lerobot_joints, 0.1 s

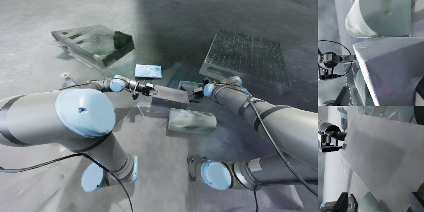R joints -96 -105 -112 -73 150 -30, 480 -251 202, -5 88 -48, 17 -46 -87, 87. L joints -82 -112 -106 -88 25 223, 531 -2 183, -14 -92 -36, 12 35 -93, 88. Camera 92 -11 775, 47 -2 -88, -1 -100 1
{"right_j1.pos": -96.2, "right_j2.pos": -104.6, "right_j3.pos": -112.1, "right_j4.pos": -73.2, "right_j5.pos": 150.3, "right_j6.pos": -30.1, "right_grip.pos": 100, "left_j1.pos": -82.2, "left_j2.pos": -112.0, "left_j3.pos": -105.7, "left_j4.pos": -88.1, "left_j5.pos": 25.0, "left_j6.pos": 223.0, "left_grip.pos": 100}

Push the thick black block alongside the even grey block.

{"right_j1.pos": -97.8, "right_j2.pos": -105.8, "right_j3.pos": -114.1, "right_j4.pos": -69.3, "right_j5.pos": 151.5, "right_j6.pos": -28.6, "right_grip.pos": 100, "left_j1.pos": -81.3, "left_j2.pos": -113.7, "left_j3.pos": -106.1, "left_j4.pos": -87.7, "left_j5.pos": 25.4, "left_j6.pos": 225.0, "left_grip.pos": 100}
